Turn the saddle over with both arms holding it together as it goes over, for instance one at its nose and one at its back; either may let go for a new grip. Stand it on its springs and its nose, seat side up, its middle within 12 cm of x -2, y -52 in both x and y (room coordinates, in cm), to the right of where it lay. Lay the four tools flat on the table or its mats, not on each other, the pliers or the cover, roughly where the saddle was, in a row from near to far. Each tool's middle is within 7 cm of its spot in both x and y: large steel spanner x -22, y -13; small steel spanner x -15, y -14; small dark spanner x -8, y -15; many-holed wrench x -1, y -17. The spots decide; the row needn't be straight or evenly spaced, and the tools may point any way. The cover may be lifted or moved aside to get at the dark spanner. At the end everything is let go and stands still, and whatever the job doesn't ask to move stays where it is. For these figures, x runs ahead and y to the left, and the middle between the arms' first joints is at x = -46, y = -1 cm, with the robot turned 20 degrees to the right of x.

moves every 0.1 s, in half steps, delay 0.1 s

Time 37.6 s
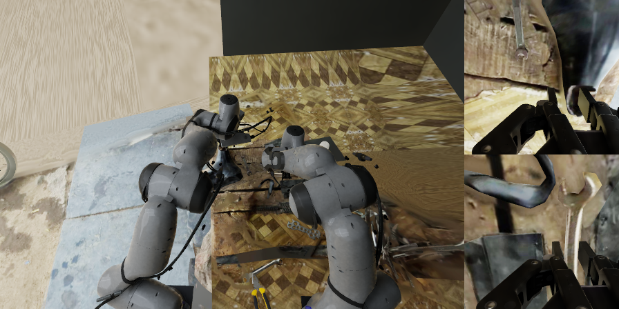C557 R564802417500600499502501600026e567664325 L498783450498600506402500478033e462678339

R497510492
R497508490
R497506492
R497504492
R497504492
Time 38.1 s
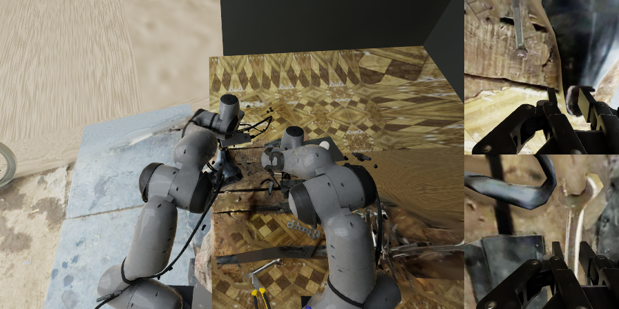C557 R563803417500600499502501600026e567664326 L498783450498600506402500478033e462678339

R499502493
R499502491
R499502491
R499500491
R499500491
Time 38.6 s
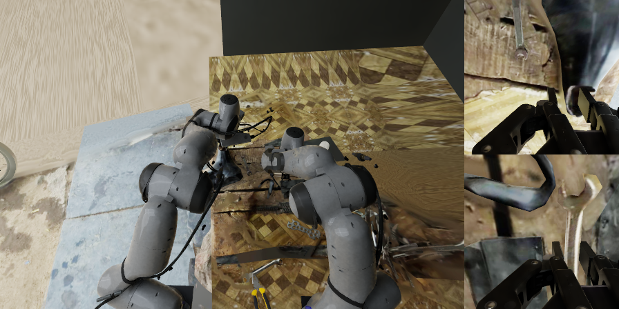C557 R563803417500600500503500600026e567664326 L498783450498600506402500478033e462678339

R499500491
R500500494
R500500496
R502500496
hold
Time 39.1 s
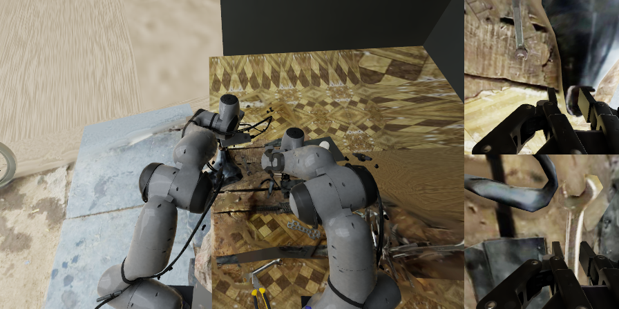C557 R563803416500600500503500600026e567664325 L498783450498600506402500478033e462678339

hold
R501500498498500499473
R501500498498500499473
R501502498498500499477
R501502498498498499483
R501502498498498499483
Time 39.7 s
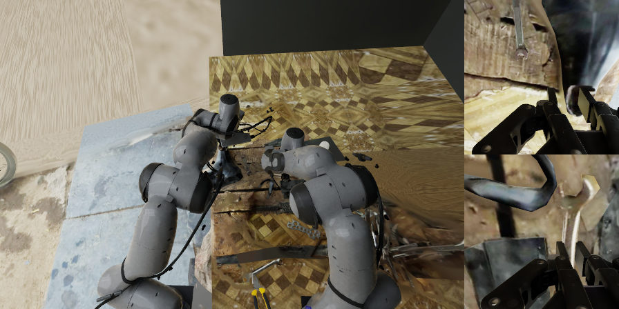C557 R563803416500600500503500600017e567664325 L498783450498600506402500478033e462677339

R501502498498498499483
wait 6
R501486498
R500470500
R501450503
R501430507
R498412488
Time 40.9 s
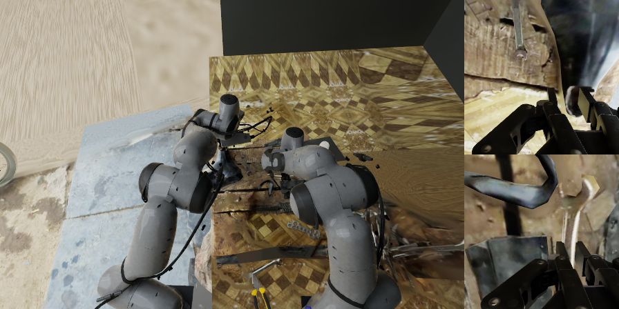C557 R563802414500600497501503600017e568662323 L498783450498600506402500478033e462677339

R498402469504500500490
R498402452506500500490
R495418429506494500490 L517502485
R492436415506488500490 L535504471498496499500
R494452405506484500490 L552504458496494498500
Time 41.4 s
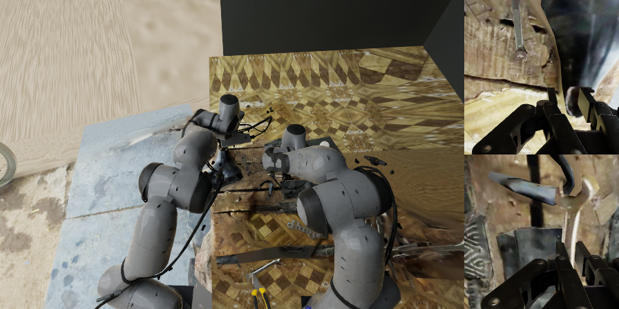C557 R562791405500600496497504600017e570654315 L499783449499600505402500479033e463677338

R496462429508486501490 L547502463498494499500
R497464434510484502490 L549502460498492499500
R495466433512482503490 L547504459498490499500
R494466431514480503490 L548504457496490498500
R493466443514484503490 L541504463498490499500
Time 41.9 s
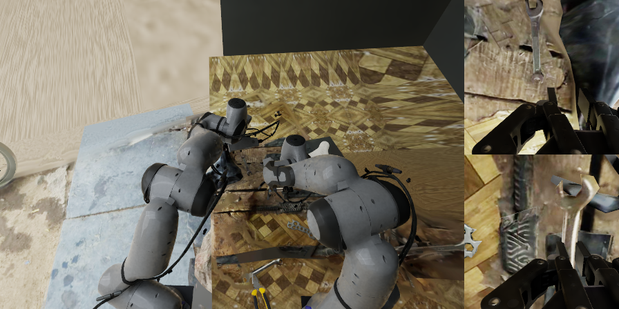C557 R560789388502600494487507599017e573647305 L508784441500600503403500477033e465675336

R493466449514484503490 L539504468498492499500
R492466460513486505490 L533502472498492499500
R493466469513488505490 L530502475498492499500
R492468477513490505490 L525502480500492500500
R493470486513490505490 L522500483500492500500
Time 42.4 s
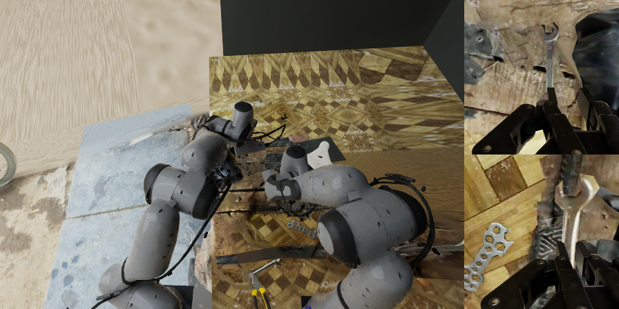C557 R560788377502600494479507597017e576643298 L514785436500600501403500475033e467674334

R492470493513492505490 L519500486500492500500
R492472499513494505490 L517500490500492500500
R491472501513494505490 L515500491500494500500
R490474503513494505490 L515500491500494500500
R490474504513494505490 L515500489500494500500
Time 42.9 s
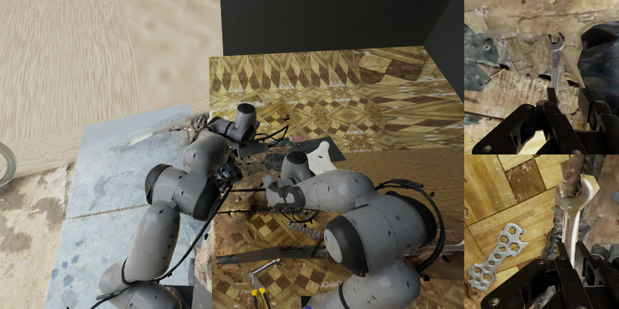C557 R560788372502600494475506597017e578641294 L517785433501600500403501474033e468673334

R490474509513496505490 L512500492502494501500
R491474516513498505490 L511500494502494501500
R492474520513498505490 L508500497502494501500
R492474525513500505490 L504500500502494501500
R491476527511500505490 L504500502
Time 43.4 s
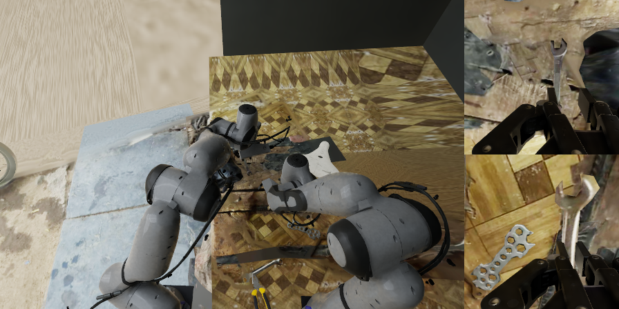C557 R559787370502600495473505596017e579640292 L518785432501600499404501473033e468673333

R494478521509500504490 L503500503
R497484514506500502490 L503500503
R500492506 L503500503
L503500503
R504504500 L500500504
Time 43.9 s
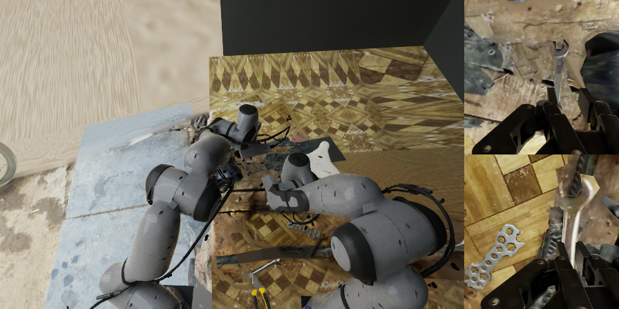C557 R558784373500600500473500596017e580640290 L519785432501600500404501471033e469673333

R503504499 L498500504
L497500503
L497500503
L497500503
hold
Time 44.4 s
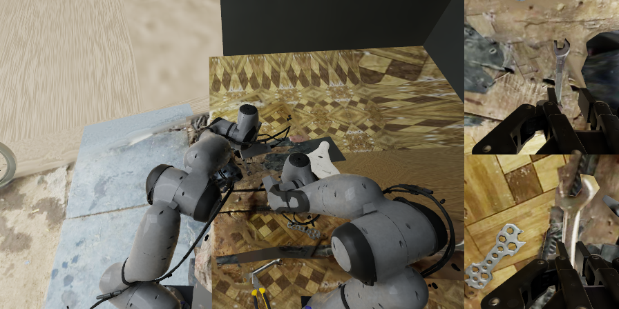C557 R558784372500600499473501596017e580640290 L519785432501600500404501471033e469673333

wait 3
R479504483500498500490 L499528502499500502495
R457508463500494500490 L498556504499500502495
R437510444500492500490 L500582506
R443506449 L501576509500498500500
R439502443502498501490 L503568510
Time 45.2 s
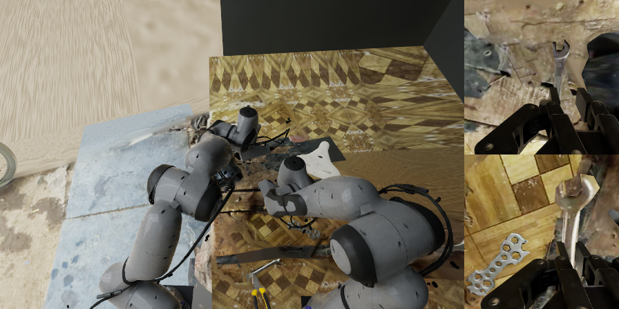C557 R552786367501600499468501595017e579640289 L518792432500600500404500471028e469675334

R438498440502498501490 L504552510
R432498433502496501490 L504542510
R447496446 L506530511
R445496443501498503490 L506528511
R444496442501498503490 L506526511
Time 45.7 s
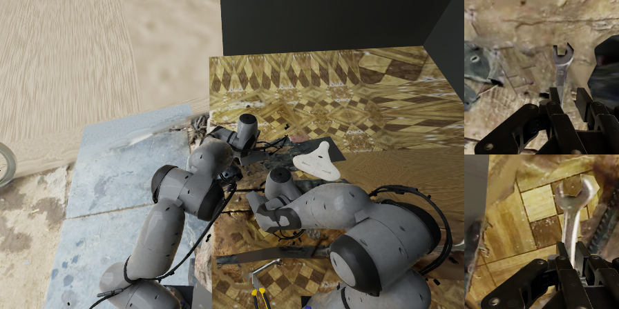C557 R541788358501600499464502593017e578639286 L518799431500600500404500471028e470679336

R434498434501498503490 L506526511
R445496445 L506522511
R442500442501500503490 L508520512
R442502442501498503490 L508520512
R434504434501498503490 L508518512
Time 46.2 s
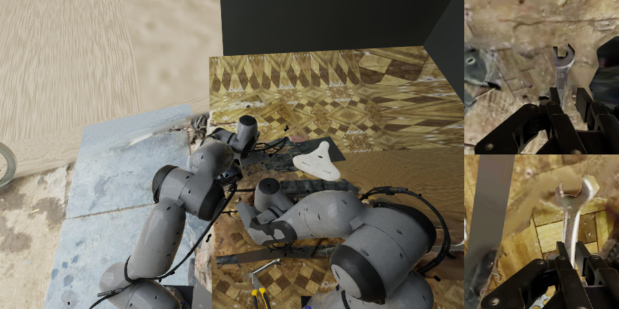C557 R531789348501600499460501592017e576639284 L517801431500600500404500471028e471680336

R447502446 L508518512
R456526454501500503490 L508516512
R463550463 L508516512
R468572467500502500490 L508514512
R476572475 L508514512
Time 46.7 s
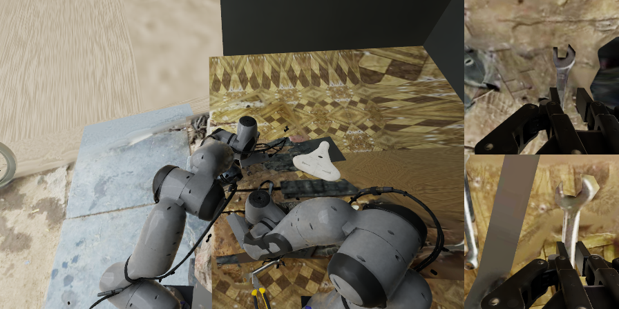C557 R523793340500600501456499590017e572640285 L517802431500600500404500471028e471680337

R481564484 L508514512
R485548494 L508512512
R487534501 L508512512
R485520505499506502490 L507508509
R486514503499506502490 L504504506
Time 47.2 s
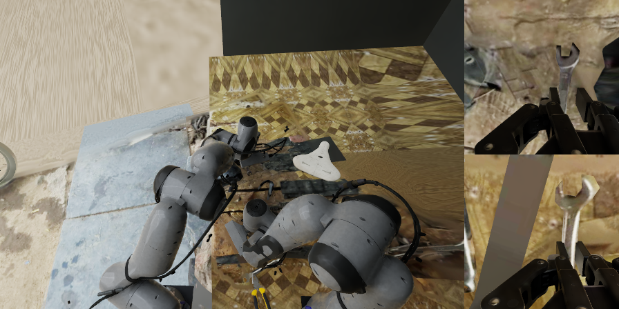C557 R522802338501600500456500590017e566643290 L518803433500600501404500470028e471682337

R500500500500500500490 L500500500500500500500
R500500500
hold
hold
hold
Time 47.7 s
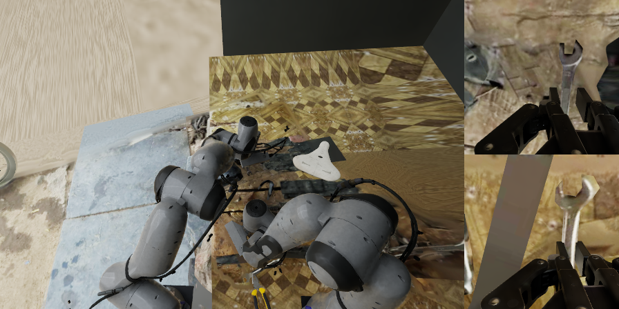C557 R522802338501600500455500589017e565643291 L518803433500600501404500470028e471682337

R493502501499504502490
R487504501499508502490 L499500497498498499500
R487504501499508502516 L499500497498498499471
R487504501499508502516 L499500497498498499471
R487504501499506502516 L500500496498500499475
R487504501497506501508 L500502496497500501485
R489504500 L500502496497500501489
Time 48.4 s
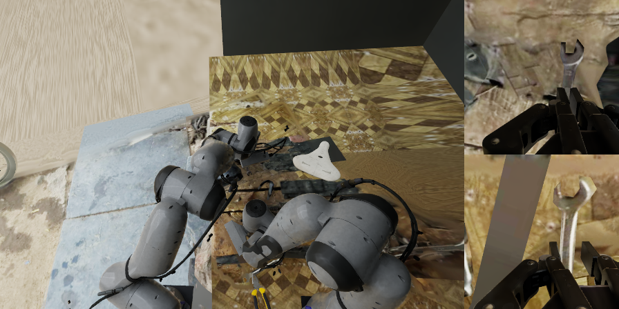C557 R521802338500600501457499590033e565643291 L518803433500600501405500470011e471682337

R494506500 L500500496497500501489
R500506500 L500500496497500501489
L500500496
L500502496
hold
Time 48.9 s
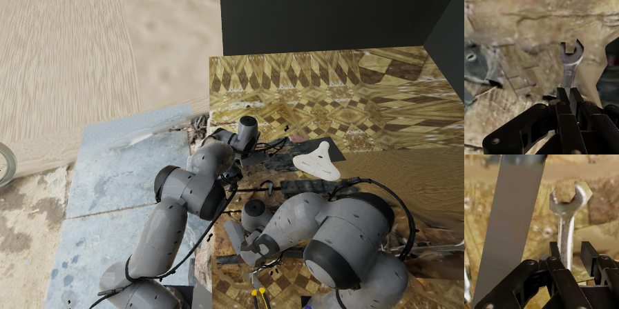C557 R520803338500600500459500591032e564644292 L518803433499600500405500470011e471682337

hold
R501496498
hold
R504466500500504500500
R511438500500508500500
R513420501500510500500
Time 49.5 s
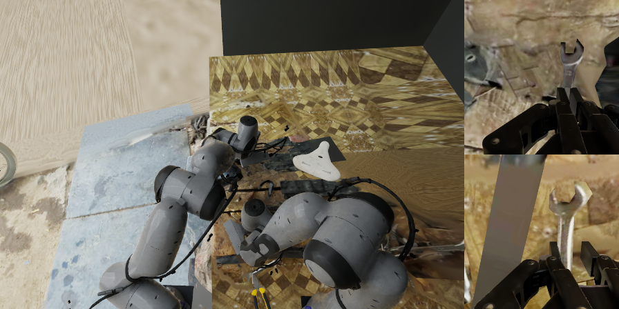C557 R520802338500600499460501591032e566643291 L518803433499600500405499470011e471682337

R537412504502522501500 L501488498
R560414505502534501500 L501474498
R564434502502532501500 L501472498
R578454499502532501517 L502442501
R587470499503534499517 L501414503
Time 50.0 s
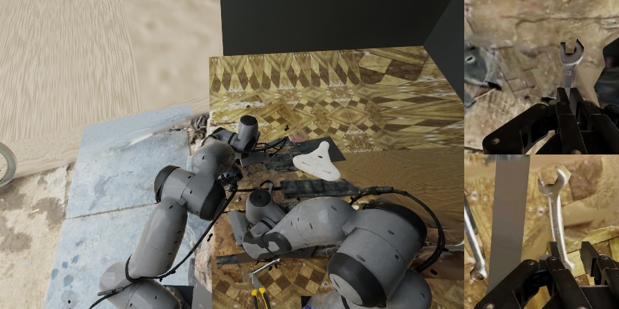C557 R526790341500600499474501597035e575639283 L518802432499600499405499470011e471681337

R583480497503532499515 L501402503
R589486500503534499505 L500384500
R592488503503536499500 L496378498
R584490502503532499500 L494390498
R589490504503536499500 L493418497
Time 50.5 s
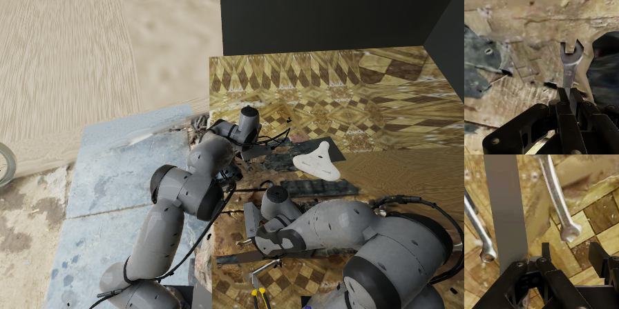C557 R541788343500600498496502600050e582637278 L519787433500600498405499470011e470677335

R595490506503540499500 L493446497
R578490504503532499500 L493468497
R585490504504534500500 L491480496
R587490503504536500500 L492480499
R575490501504532500500 L492480499
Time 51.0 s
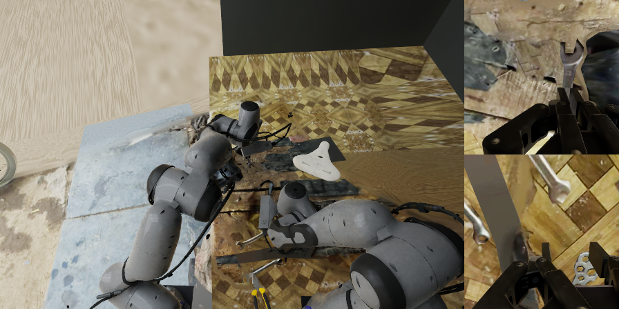C557 R555788345500600498519502598050e586637276 L519783433500600498405499470011e469674333

R578490504504532500500 L492480499
R575492502504532500500 L493482497
R572492504503530497500 L493488497
R552492500503522499500 L493494495
R544492498503518499500 L496500498
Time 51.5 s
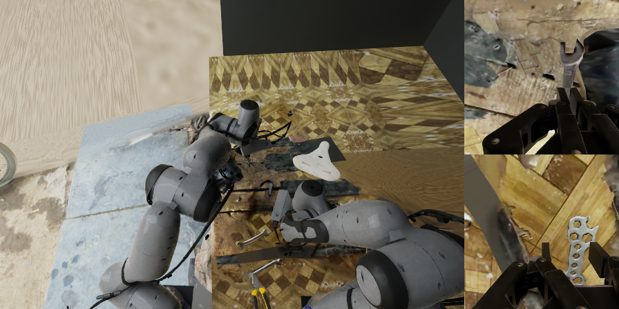C557 R568788347500600498537502593050e589637275 L519780433500600499405500470010e469672332

R538492496503516499500 L497504501
R538494496503516499500 L501504503
R536494495503514499500 L502504505
R533492494503512499500 L502502505
R528492494503510499500 L502502505
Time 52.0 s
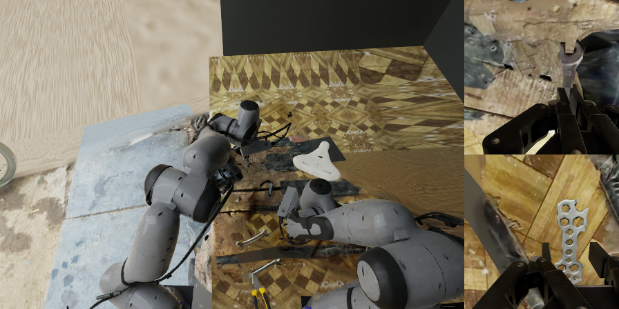C557 R573788348499600498546502589050e589637274 L518780432499600499405499470010e468672332

R526492494503510499500 L502502505
R526492494503510499500 L501502503
R525492493503508499500
R518492492503506497500
R513492490
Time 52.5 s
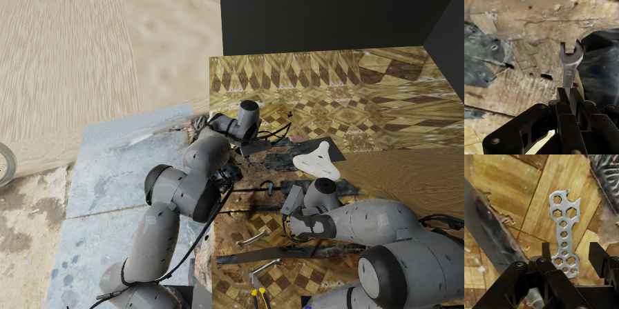C557 R577788349499600498550502586050e590637274 L518780432499600500405499470010e468672332

R508492490
R506494490
R506494490
R506494491
R504494495
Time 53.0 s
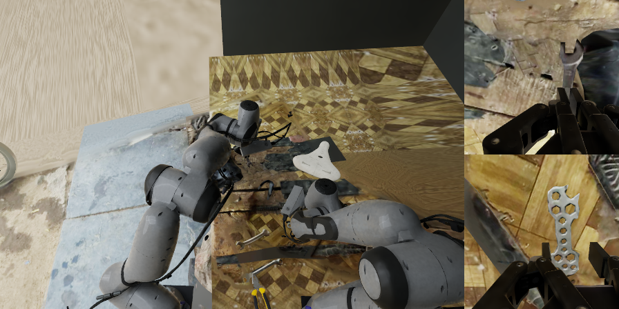C557 R578788348501600499551501586050e590637273 L518780432499600500405499470010e468672332

R503496499
hold
hold
hold
hold
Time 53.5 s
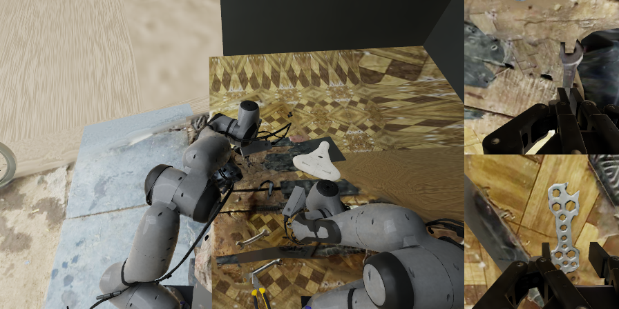C557 R578787348500600500551500586050e591637273 L518780432499600500405499470010e468671332

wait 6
R500532504499498502500 L500498478501514498490
R500562506 L497498454501528498490
R499568508499496502500 L497496445498532499490
R500574504 L494490420498540499490
R500570504 L492482404498548499490
R501556509 L489480390498556499490
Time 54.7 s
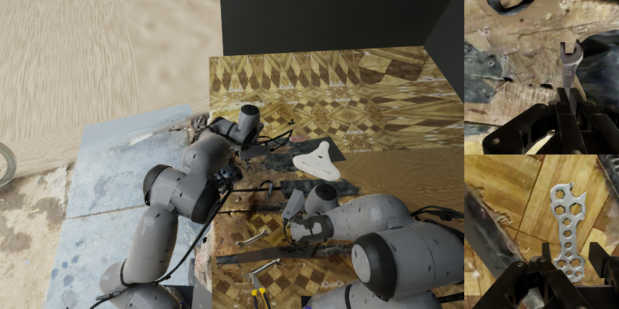C557 R578796347500600499551501586050e588638282 L519782427499600500401499486010e467668329

R499546513 L487478378498560499490
R499534513 L484478375499560497490
R497524512 L481478373499560497490
R495516511 L478480374499560497490
R494512510 L477480376498560499490
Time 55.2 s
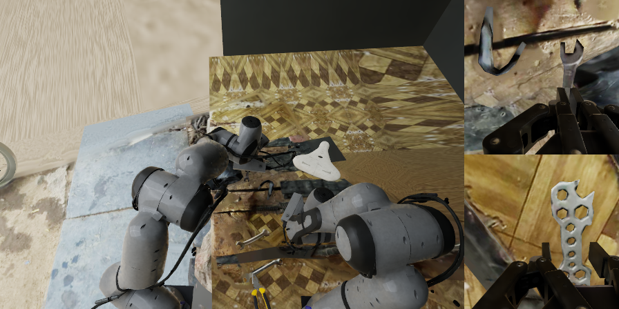C557 R579802347500600499551501586050e584640292 L519781409500600500402499521010e464658321

R494508509 L476480378498560499490
R494506509 L476480380498562499490
R495504507 L475480382501562498490
R495502507 L475480382501562498490
R495502507 L474480384501560498490
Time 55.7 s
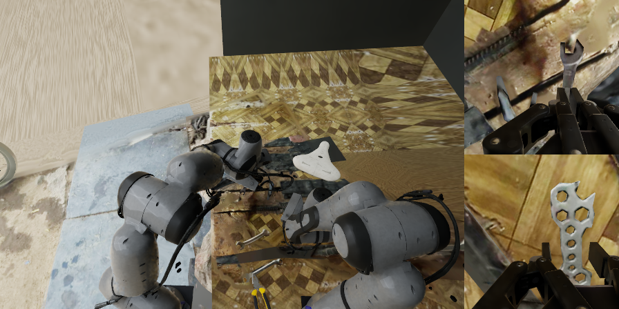C557 R579803348500600499551501586050e583641293 L518780391500600500416500554010e459650312

R495502507 L474482384500560500490
R495502507502498501460 L474496390500560500490
R498502504502498501460 L476512395500560500490
R501502503500500500460 L477538419501560498490
R502500501500500500464 L477560439503560499490
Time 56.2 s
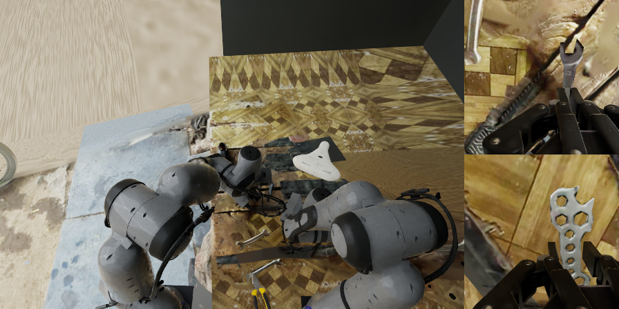C557 R578803349500600500550500587027e582641294 L517782374500600499440501580010e457646305

R503502497498500499473 L478578463502548501490
R502502496498500499473 L483590478500536500490
R502502496498500499473 L492592488498524499490
R502484496 L497576492498516499490
R502468496 L498560495498510499490
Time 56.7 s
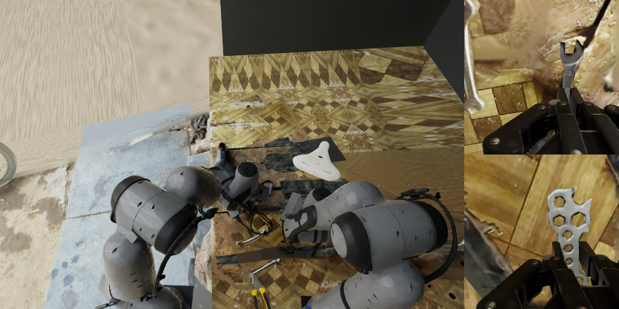C557 R578803349500600500549500587026e583640292 L515796370500600500458500591010e459648309

R502438496 L496538498498508499490
R500408496 L497522503
R496404498 L496512505
R495420496503504503490 L496506505
R499444493503504503490 L496504505
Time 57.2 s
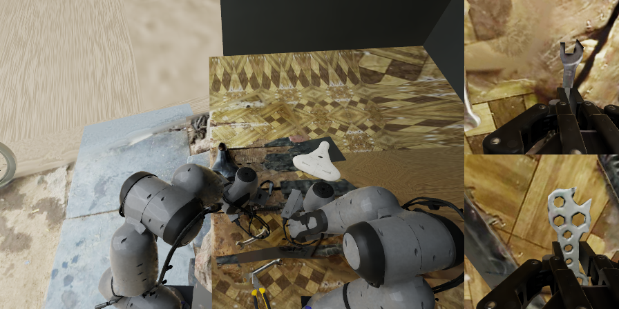C557 R578794350501600499548501588026e587638285 L515802369501600500459500591010e461651313

R499468487 L497502503499504502516
R500482485 L497502503499504502516
R502486486 L495502502499504502516
R501486487 L496502500499504502508
R500486489 L496502500
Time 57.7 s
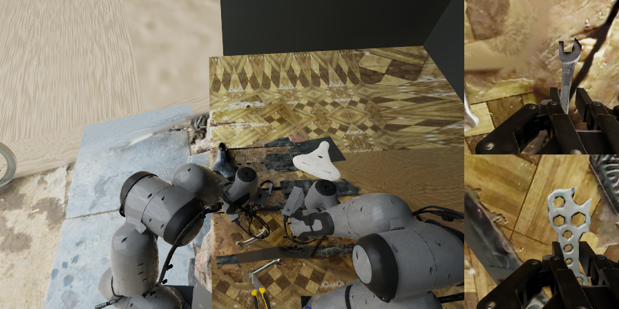C557 R578792349500600499549501587026e589637279 L515802369501600500460500592026e461651313

R497488492 L496502500
R495492496
R494496498
hold
hold
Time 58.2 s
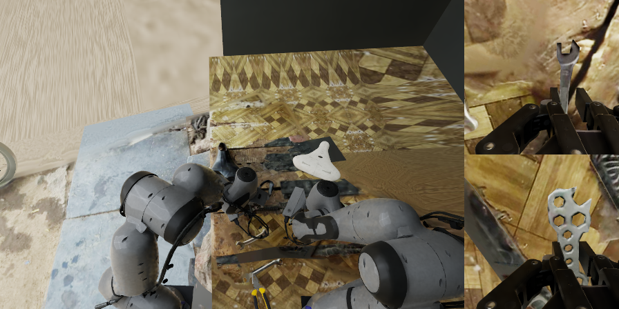C557 R578790348499600500550501587026e591637276 L515802370500600500461500592026e461652313

R501504503
R501504503
R503504503
R501504503 L500470494
R501504503 L503440488
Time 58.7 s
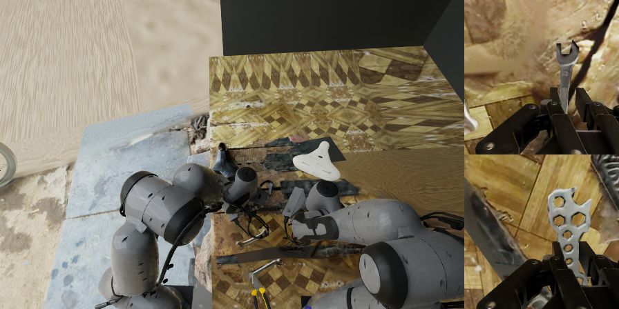C557 R578790348499600500550501587026e591637275 L515802370500600500461500592026e460651312

R501504503 L504418484
R501504503 L511412457
R501504503 L516418429501496498500
R500502504 L517434412
R500500506 L515458394499494497505
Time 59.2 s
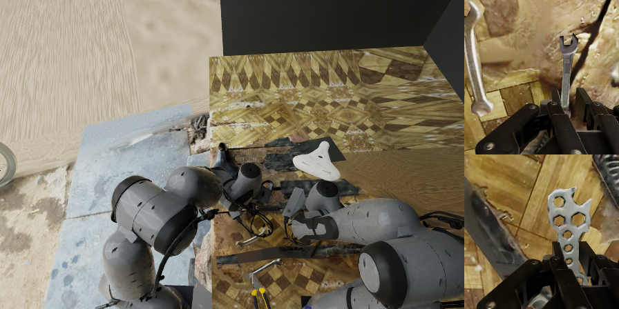C557 R578790348499600499550501587026e591637276 L518791365499600500463500593026e458646305

R500500506 L516472388499492497505
R500500506 L516482388499492497500
L516488388501490498500
L519488391502490496500
L519488395503490497500
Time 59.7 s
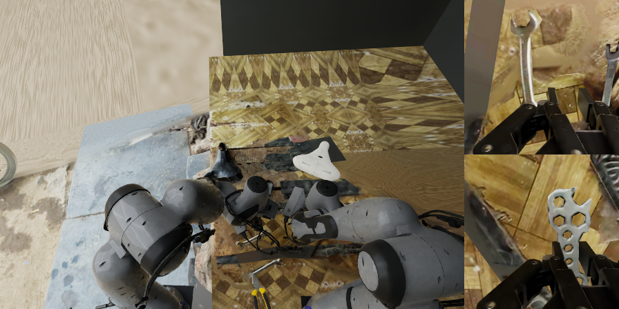C557 R578790349500600499550501587026e590637276 L522789348498600498462501592032e457643297

L521488396504490495500
L521488396504490495500
L520490398504492495500
L520490398504492495500
L519490400502492494500
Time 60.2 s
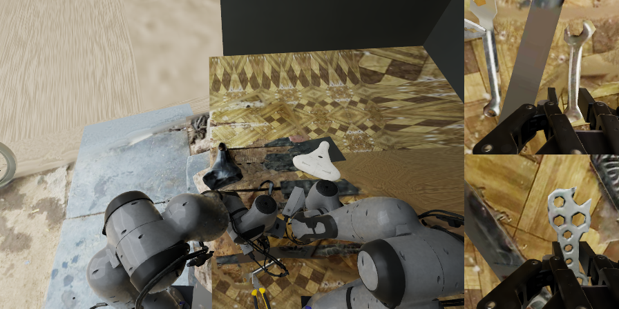C557 R578790349500600499550501587026e590637277 L527789330497600499461500592032e457641290

L517490405503490493500
L512490429503490493500
L507490440505492493500
L506490448504492495500
L507490451504492495500
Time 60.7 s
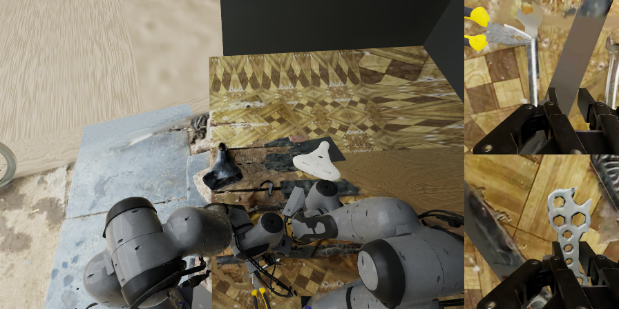C557 R578790349500600499550501587026e590637277 L530789317498600499459500591032e457640286

L506490455502492494500
L503490460502492494500
L501492466502492494500
L502492468502492494500
L502492468502494494500
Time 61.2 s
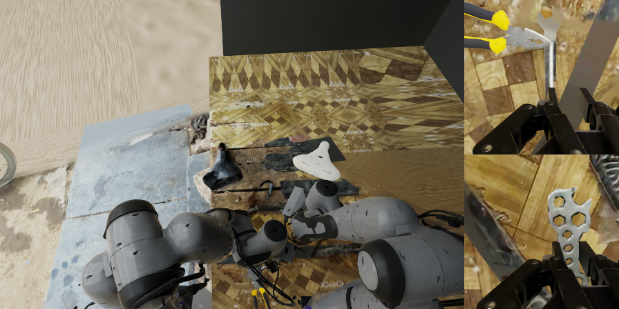C557 R578790349500600499550501587026e590637277 L532788312498600498459501591032e457640284

L502492468502494494500
L501492470504494495500
L500492478504492495500
L498490484504494495500
L496490490504494495500
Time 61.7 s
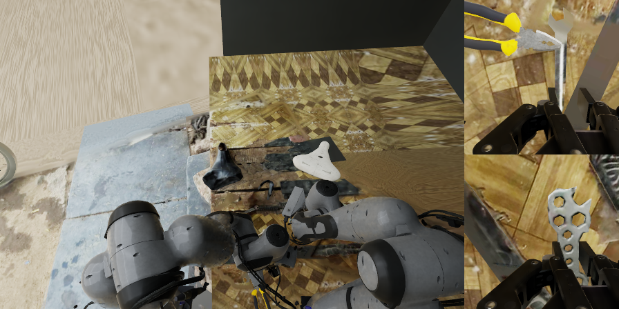C557 R578790349500600499550501587026e590637277 L533788309498600498458501591032e457640283

L495490491504494495500
L495492491504494495500
L495492491502494494500
L495492491502496494500
L497494492
